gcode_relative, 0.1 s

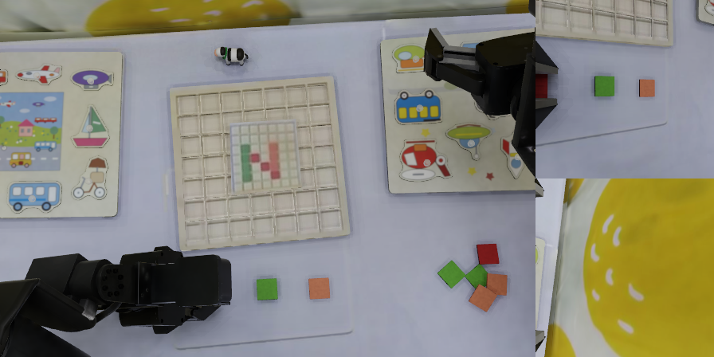R 460 -228 216, 80 10 -59, 14 -99 1, 107. L 210 79 37, 1 -50 -87, -100 0 -1, 24. Camera 158 5 837, 23 -1 -97, -4 -100 0

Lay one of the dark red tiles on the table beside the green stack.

T2 G91 G1 X-0.2 Y-2.3 Z-3.8 A-0.1 B0.1 C0.0 S16.5
